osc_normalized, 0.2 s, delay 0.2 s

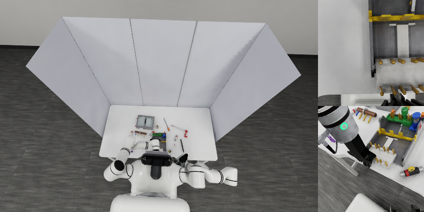R 135 -154 106, 26 49 -83, 59 -77 -26, 32. L 200 14 28, -3 -1 -100, 5 -100 0, 8. Camera -82 -11 1504, 50 2 -87, 6 -100 1

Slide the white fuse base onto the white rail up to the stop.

[0.000, 0.000, 0.000, 0.000, 0.000, 0.000, -0.01, 0.060, 0.005, 0.000, 0.000, 0.000, 0.000, 1.00]
